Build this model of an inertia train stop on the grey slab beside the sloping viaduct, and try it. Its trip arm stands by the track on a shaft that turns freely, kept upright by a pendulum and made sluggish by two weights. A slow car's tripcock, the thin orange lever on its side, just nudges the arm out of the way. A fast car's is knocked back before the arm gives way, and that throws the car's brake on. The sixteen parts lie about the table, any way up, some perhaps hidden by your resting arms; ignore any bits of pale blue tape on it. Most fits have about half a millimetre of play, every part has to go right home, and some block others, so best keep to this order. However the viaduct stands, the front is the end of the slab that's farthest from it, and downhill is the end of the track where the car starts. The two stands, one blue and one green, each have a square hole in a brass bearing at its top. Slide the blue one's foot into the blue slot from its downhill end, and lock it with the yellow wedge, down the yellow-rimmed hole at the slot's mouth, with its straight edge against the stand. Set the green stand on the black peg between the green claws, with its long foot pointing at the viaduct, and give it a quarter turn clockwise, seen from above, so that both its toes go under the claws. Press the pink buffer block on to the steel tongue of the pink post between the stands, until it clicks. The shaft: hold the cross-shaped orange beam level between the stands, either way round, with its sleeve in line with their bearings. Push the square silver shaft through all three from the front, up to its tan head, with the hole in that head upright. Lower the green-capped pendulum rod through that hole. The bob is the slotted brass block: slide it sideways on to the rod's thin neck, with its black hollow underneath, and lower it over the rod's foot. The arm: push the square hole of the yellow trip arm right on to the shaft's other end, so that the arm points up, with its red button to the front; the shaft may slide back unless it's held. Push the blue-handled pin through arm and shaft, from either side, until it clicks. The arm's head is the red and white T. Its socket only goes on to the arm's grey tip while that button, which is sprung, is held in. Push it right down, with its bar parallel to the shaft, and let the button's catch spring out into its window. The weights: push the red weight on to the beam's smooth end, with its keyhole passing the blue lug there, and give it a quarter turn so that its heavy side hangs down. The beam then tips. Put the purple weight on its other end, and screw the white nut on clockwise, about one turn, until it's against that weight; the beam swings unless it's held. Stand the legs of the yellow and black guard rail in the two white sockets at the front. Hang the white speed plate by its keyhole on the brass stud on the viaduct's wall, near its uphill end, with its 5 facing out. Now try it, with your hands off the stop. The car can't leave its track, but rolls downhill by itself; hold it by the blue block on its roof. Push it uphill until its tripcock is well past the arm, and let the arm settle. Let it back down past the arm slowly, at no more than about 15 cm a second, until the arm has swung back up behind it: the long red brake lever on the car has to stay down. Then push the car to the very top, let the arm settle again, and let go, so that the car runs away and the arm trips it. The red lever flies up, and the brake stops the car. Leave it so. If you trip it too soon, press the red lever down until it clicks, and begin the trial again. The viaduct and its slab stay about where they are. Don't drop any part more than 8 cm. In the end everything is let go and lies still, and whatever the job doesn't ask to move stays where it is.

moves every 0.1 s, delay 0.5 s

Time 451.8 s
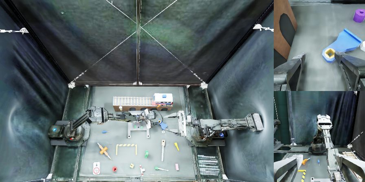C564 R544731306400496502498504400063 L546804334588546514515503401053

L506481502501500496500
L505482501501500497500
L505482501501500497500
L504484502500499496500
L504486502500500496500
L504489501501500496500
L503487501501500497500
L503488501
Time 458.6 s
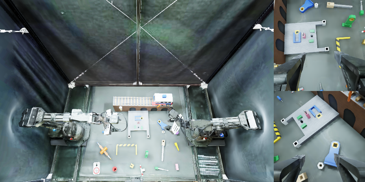C564 R553778316438576520445476420054 L475751308569572501501501400053

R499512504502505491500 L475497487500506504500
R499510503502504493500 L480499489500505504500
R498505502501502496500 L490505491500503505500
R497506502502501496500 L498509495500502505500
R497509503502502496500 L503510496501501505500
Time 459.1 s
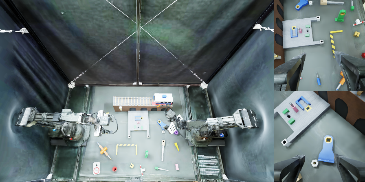C564 R554783317450583524436482425054 L464745304569572498496501400053

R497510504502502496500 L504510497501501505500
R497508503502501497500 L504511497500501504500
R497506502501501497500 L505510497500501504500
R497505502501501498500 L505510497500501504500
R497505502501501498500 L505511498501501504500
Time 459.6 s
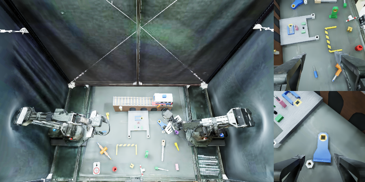C564 R555789318461588528429491430054 L456740301569572494491500400053

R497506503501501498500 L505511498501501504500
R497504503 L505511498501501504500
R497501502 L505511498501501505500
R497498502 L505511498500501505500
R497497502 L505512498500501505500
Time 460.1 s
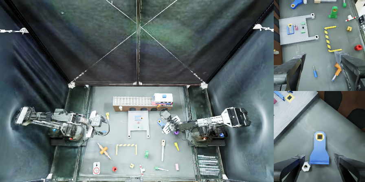C564 R555794320468590531426497432054 L455740300569572494491500400053

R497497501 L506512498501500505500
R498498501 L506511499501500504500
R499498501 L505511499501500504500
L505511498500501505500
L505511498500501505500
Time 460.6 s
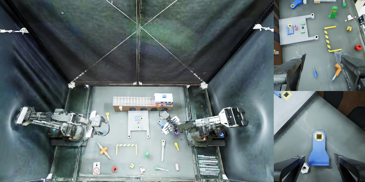C564 R555796320470590531426499433054 L455740300569572493491500400053

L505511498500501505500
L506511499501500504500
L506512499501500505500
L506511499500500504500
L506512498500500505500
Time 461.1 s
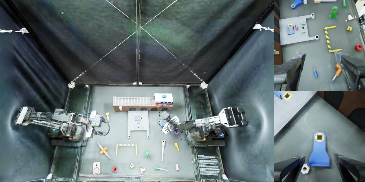C564 R554796320470590531426499433054 L455740300569572494491500400053

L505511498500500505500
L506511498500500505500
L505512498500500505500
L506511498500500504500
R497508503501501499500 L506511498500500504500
